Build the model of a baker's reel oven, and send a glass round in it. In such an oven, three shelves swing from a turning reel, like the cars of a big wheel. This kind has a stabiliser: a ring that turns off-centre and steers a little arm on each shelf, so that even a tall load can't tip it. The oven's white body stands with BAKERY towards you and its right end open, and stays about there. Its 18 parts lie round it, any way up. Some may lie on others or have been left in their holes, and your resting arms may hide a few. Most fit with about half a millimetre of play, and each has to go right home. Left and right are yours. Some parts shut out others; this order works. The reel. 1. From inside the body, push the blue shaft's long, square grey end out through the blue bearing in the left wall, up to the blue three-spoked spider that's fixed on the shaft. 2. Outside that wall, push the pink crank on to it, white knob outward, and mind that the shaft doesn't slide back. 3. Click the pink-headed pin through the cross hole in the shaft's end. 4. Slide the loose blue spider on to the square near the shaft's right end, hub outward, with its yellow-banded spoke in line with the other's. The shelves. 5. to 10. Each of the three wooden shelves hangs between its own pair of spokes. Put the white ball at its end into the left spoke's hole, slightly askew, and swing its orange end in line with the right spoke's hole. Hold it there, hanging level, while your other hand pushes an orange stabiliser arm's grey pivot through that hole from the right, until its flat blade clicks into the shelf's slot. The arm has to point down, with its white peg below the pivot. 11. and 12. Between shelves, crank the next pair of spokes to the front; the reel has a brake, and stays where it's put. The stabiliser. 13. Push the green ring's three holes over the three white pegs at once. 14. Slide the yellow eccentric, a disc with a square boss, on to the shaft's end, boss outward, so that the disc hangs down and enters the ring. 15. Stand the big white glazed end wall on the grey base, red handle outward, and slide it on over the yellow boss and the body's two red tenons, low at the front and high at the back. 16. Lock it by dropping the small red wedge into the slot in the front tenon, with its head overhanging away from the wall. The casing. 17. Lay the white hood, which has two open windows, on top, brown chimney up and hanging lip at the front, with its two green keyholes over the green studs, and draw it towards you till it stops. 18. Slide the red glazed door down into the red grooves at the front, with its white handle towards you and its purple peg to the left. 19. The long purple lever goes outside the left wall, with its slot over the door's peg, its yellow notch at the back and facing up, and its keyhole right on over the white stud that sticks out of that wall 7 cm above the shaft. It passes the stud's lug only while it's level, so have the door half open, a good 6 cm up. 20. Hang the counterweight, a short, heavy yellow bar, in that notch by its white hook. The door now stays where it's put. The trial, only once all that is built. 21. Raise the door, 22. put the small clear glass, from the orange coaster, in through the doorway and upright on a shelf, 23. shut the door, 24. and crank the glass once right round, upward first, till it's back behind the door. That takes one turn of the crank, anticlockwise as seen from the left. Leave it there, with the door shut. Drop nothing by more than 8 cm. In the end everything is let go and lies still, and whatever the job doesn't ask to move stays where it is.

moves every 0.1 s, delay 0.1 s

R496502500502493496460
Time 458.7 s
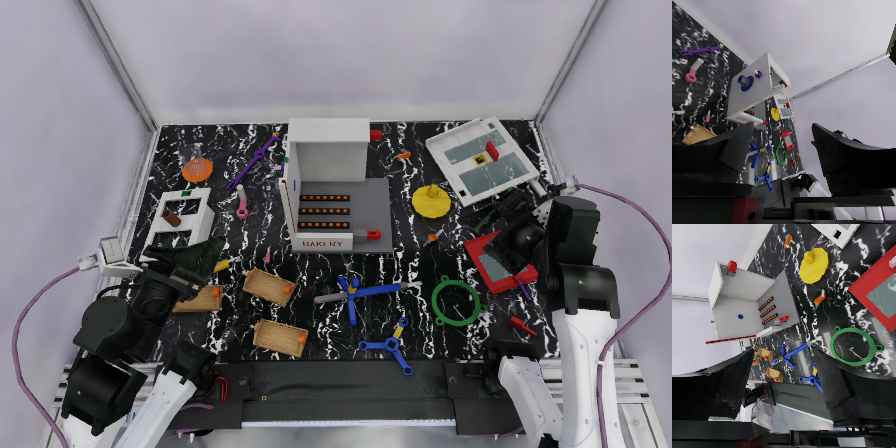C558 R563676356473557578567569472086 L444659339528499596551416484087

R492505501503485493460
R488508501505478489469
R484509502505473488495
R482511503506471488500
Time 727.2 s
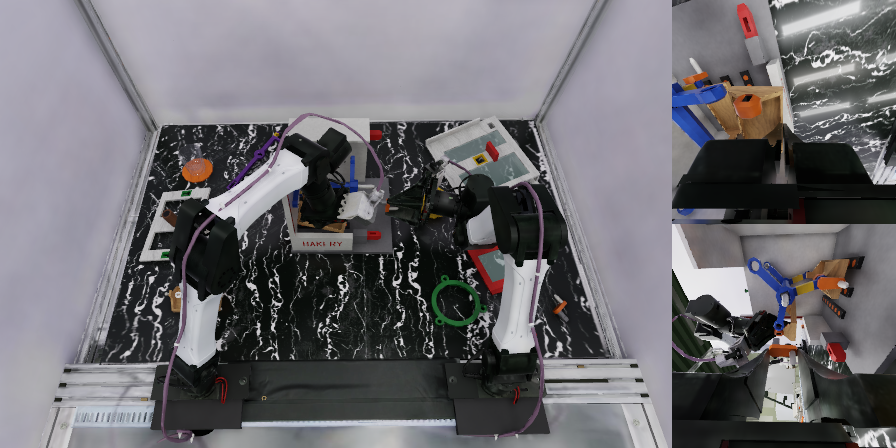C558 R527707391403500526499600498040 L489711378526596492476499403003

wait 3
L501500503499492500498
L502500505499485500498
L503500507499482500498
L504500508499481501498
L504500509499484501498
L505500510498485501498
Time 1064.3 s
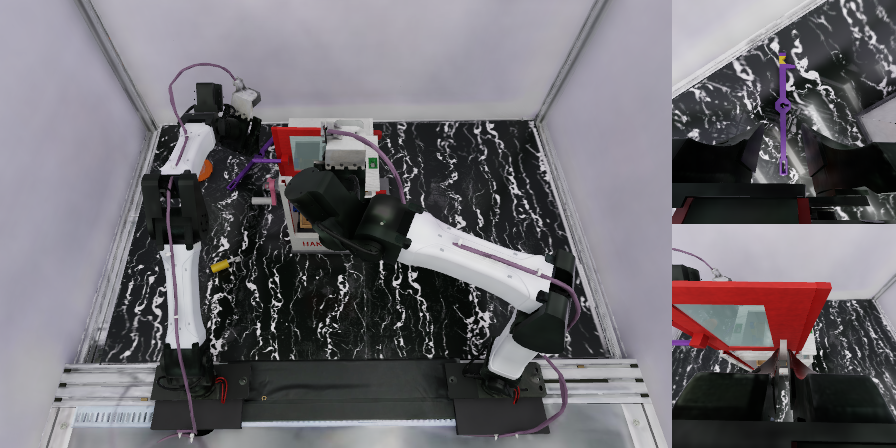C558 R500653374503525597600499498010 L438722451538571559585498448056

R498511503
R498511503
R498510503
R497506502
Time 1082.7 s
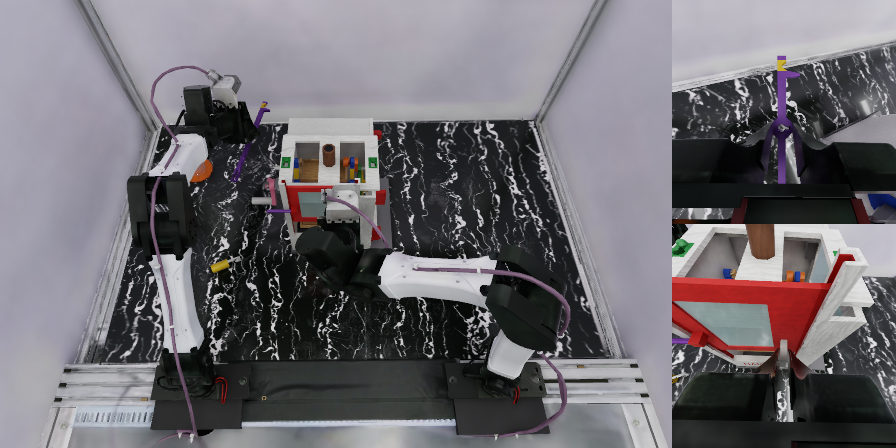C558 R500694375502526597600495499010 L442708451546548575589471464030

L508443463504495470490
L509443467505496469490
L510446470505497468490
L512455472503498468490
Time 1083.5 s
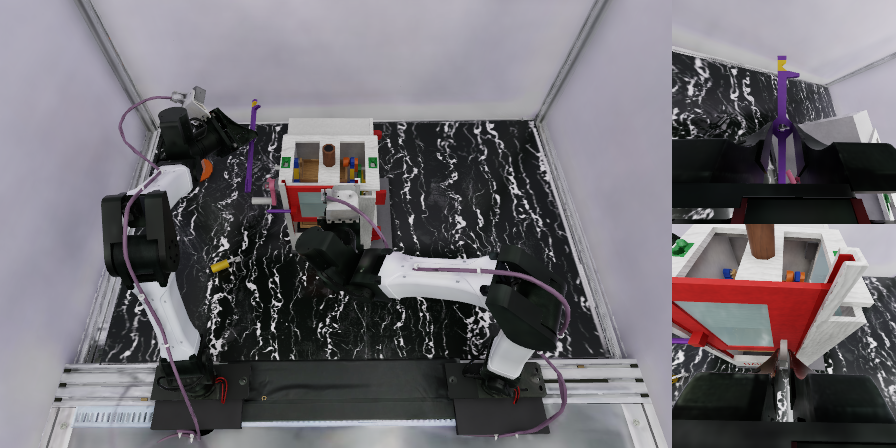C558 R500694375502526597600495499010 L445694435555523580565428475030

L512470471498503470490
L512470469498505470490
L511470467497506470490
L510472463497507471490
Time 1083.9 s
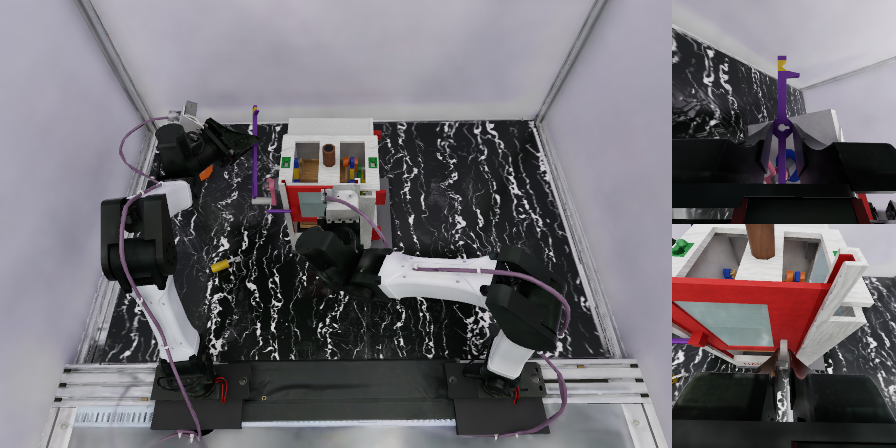C558 R500694375502526597600495499010 L447693428560512579543412480030

L509474461496507473490
L508477459495507475490
L507480459494507477490
L506481468497506483490
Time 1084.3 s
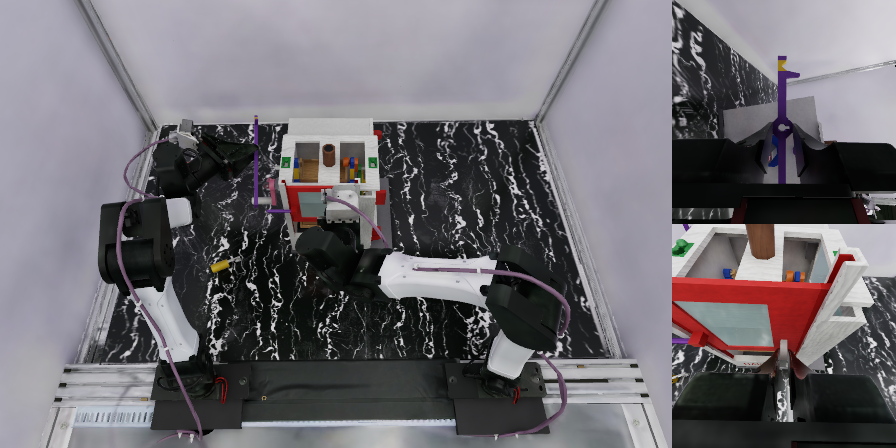C558 R500694375502526597600495499010 L449691420564502577519403487030

L505485471496505486490
L504487473496504488490
L503491472495503489490
L502492477497503491490
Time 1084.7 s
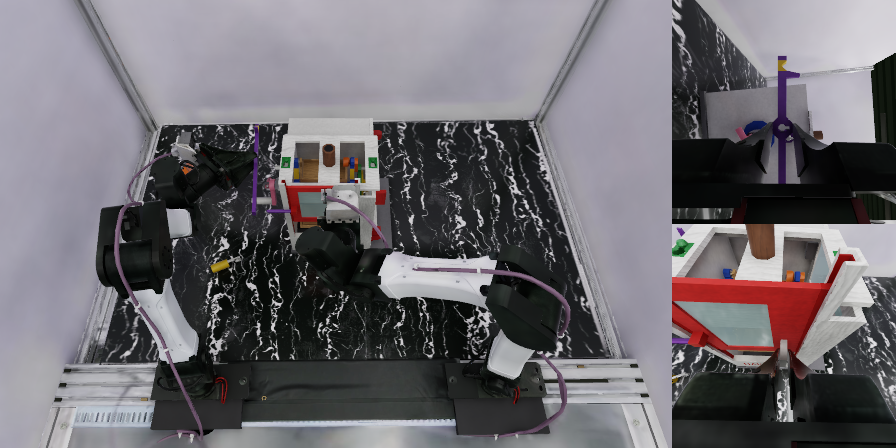C558 R500694375502526597600495499010 L449691413567498574505400492030

L506491483499502494490
L509490486500502496490
L511493487500501497490
L512494488
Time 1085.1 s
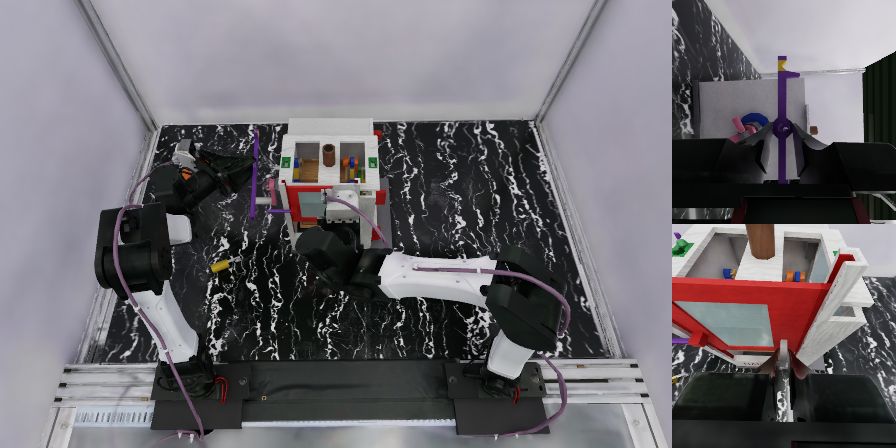C558 R500694375502526597600495499010 L449691410567496574500400495030

L514494488500501498490
L516493489
L514493490
L510492492
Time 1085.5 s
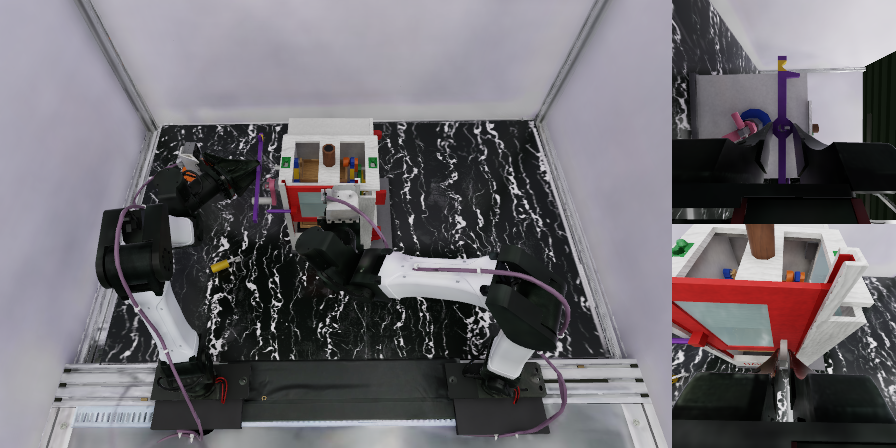C558 R500694375502526597600495499010 L452692408569497573499400496030

L507492492
L505492493
L505492493
L505492493
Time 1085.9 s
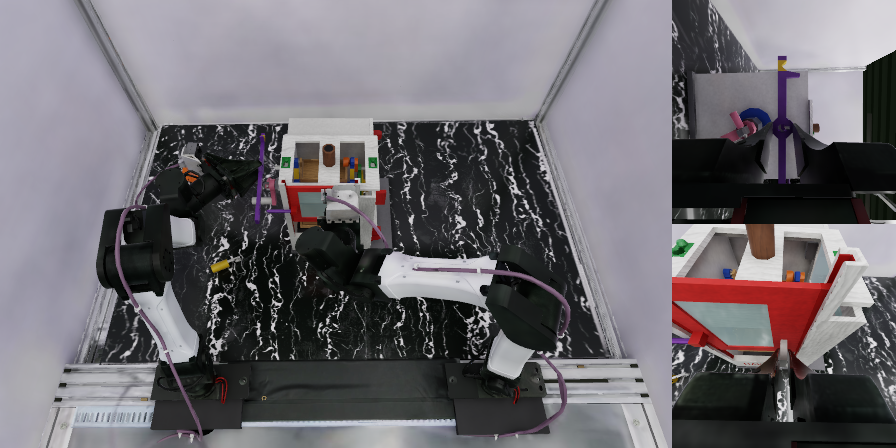C558 R500694375502526597600495499010 L453692408568497573499400496030

L505492494
L504494496
L502499499
L500502500
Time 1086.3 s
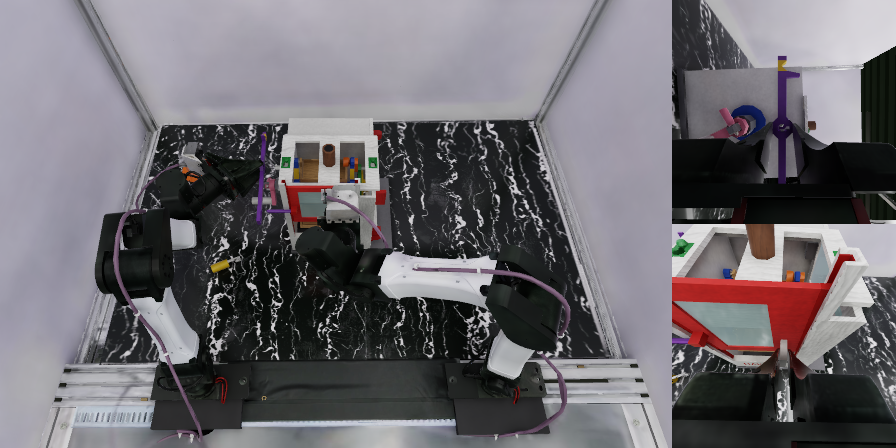C558 R500694375502526597600495499010 L454689406568495573498400494030

L499503501
L499503501
L499503500
L500503500
L499503500
L499503500
L500502500
L500502500
L502504500496503500490
L505506499494507500490
L506506498494508500490
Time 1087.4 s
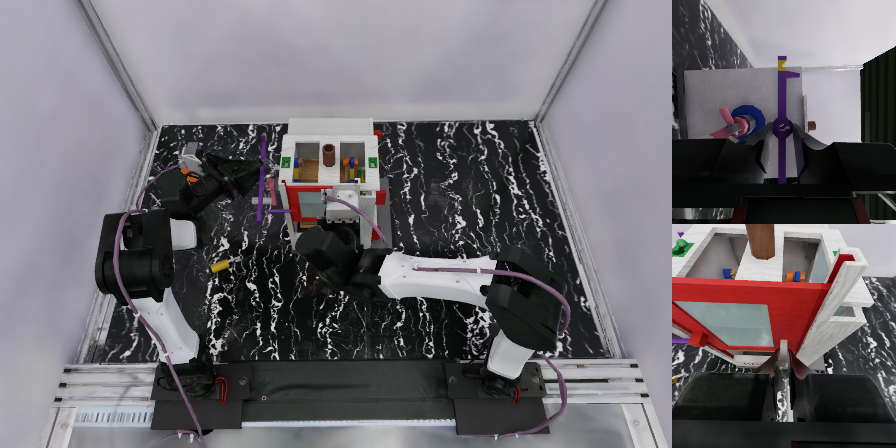C558 R500694375502526597600495499010 L454689406568495573498400495030

L507503501496506500490
L507498504499504500490
L506497506
L506497506
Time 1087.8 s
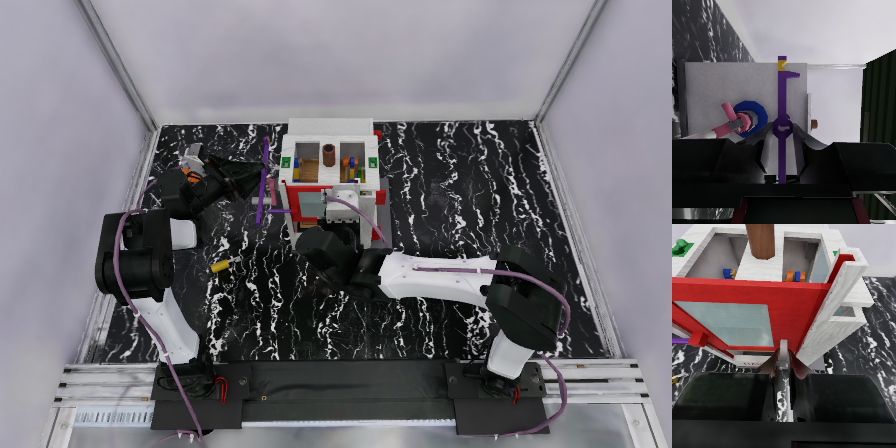C558 R500694375502526597600495499010 L455690405571497571498400499030

L505498506
L503499505
L503500505
L503500505
L503500505
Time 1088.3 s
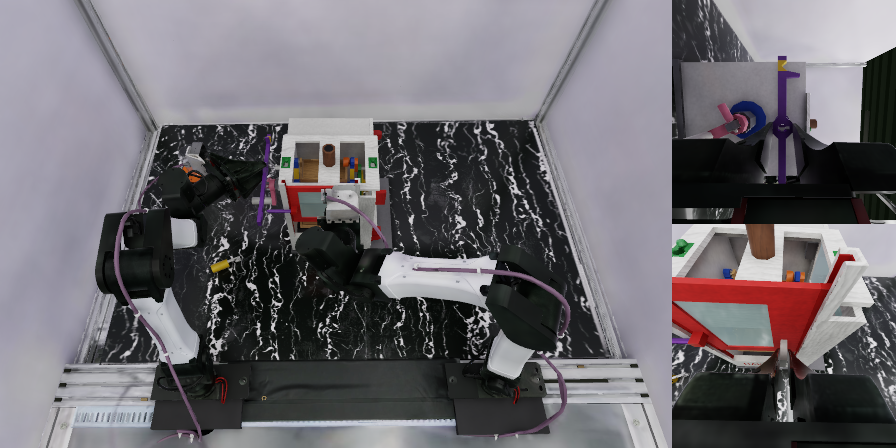C558 R500694375502526597600495499010 L456690406571497570498400498030

L503500504
L502500502
hold
hold
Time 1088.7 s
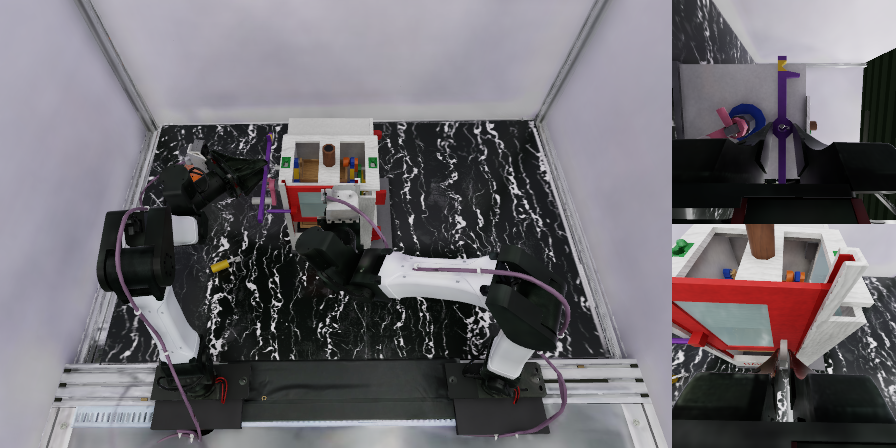C558 R500694375502526597600495499010 L457690407572497570498400499030

hold
hold
L501500500
L503501500
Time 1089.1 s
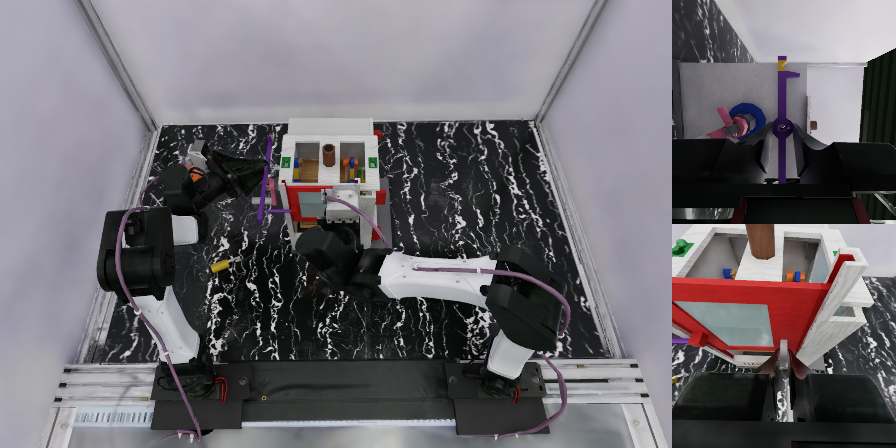C558 R500694375502526597600495499010 L457690407572498569498400499030

L505500500
L506500500
L506499500
L505499501
L503499501
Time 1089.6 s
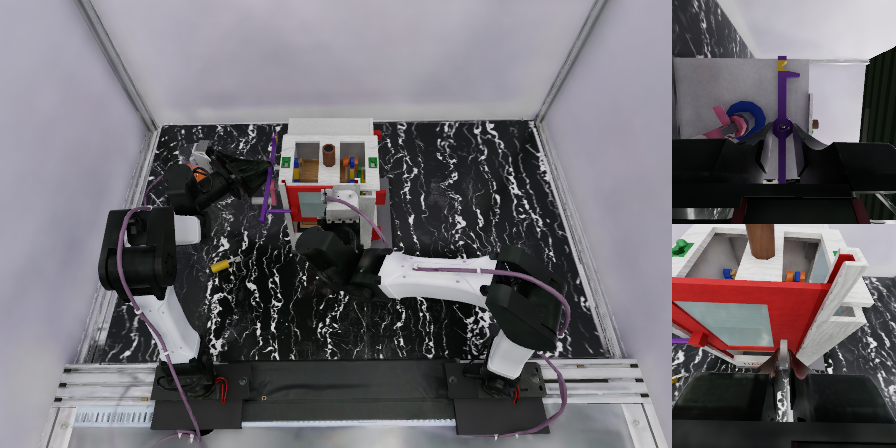C558 R500694375502526597600495499010 L459690406574498568497400499030

hold
L498499502
L498499502
L498499502
L498499501
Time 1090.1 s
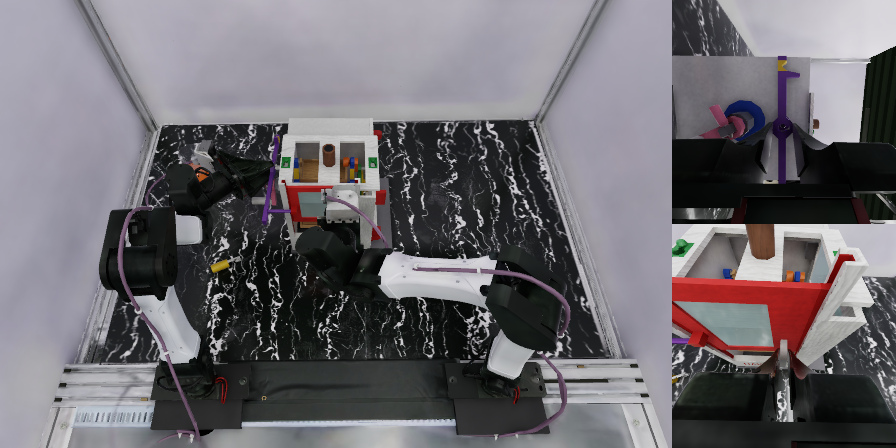C558 R500694375502526597600495499010 L460690406574498567497400499030

hold
hold
hold
hold
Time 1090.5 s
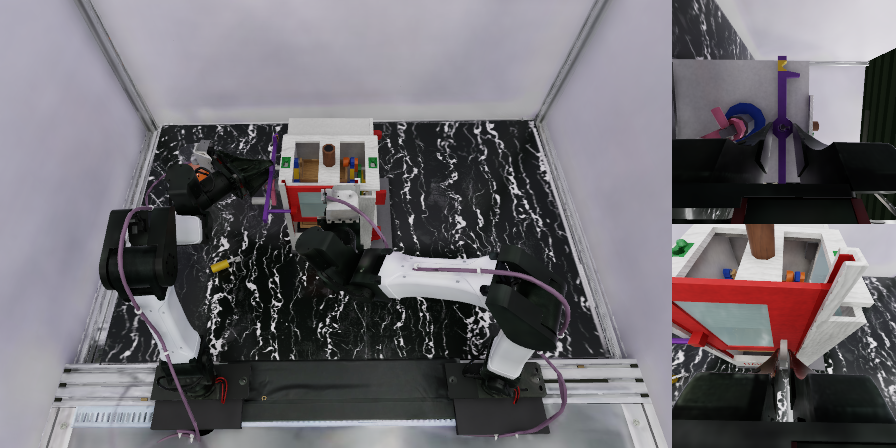C558 R500694375502526597600495499010 L460690407573498569497400499030

L500500498
L500500498
L500500498
L500499498
L500498498501499501490
L501498498
L502498498
L503498500
L504498500
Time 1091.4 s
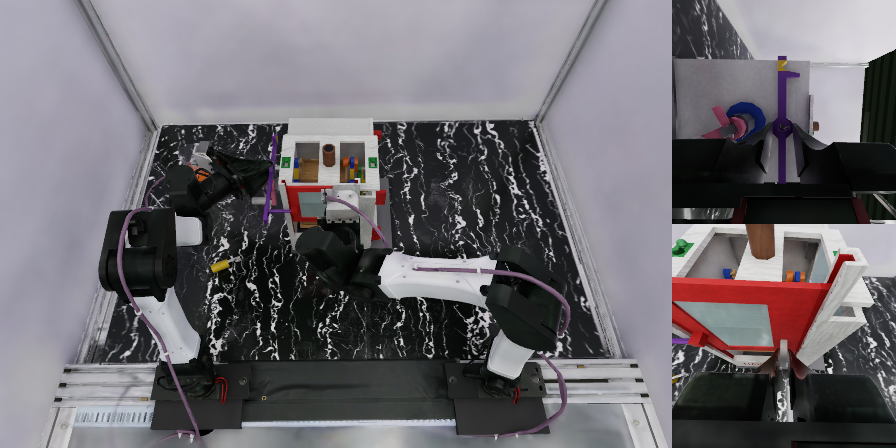C558 R500694375502526597600495499010 L460690407572498570497400500030

L505499500
L506499500
L507499500
L507499500
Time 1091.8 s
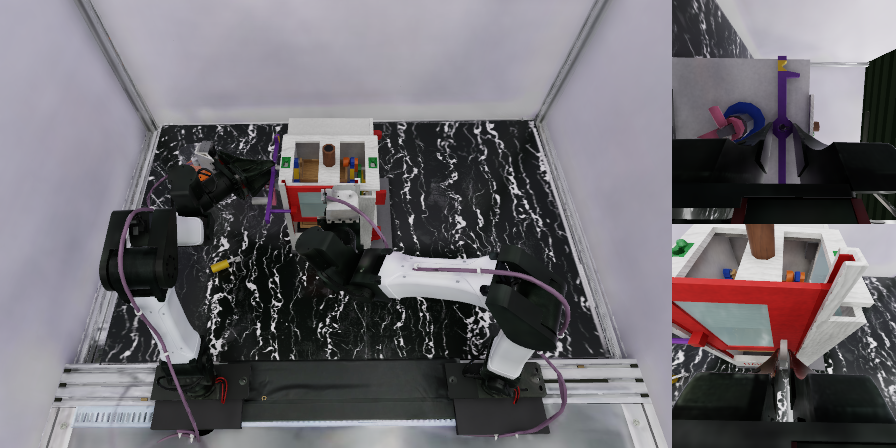C558 R500694375502526597600495499010 L461690406572498569497400500030

L507499500
L508500499
L508500499
L506500499
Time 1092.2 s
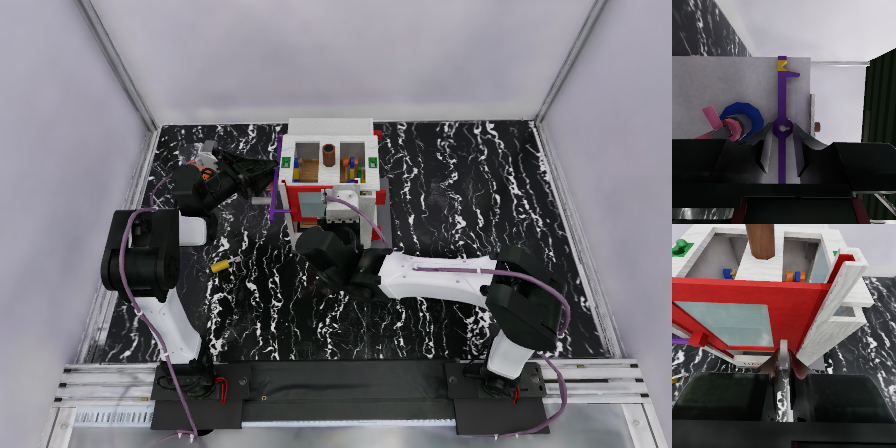C558 R500694375502526597600495499010 L463690407572498569498400499030

L504500499
L503500499
hold
hold
